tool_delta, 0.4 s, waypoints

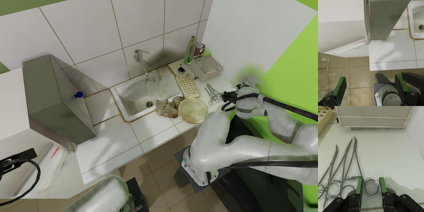R 479 947 668, -36 57 74, 90 -1 45, 34. L -418 474 94, -24 86 44, 88 0 48, 91. Camera 961, 0 86 51, 100 0 0

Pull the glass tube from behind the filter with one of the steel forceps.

R500501502508500496499 L500500500500500500501
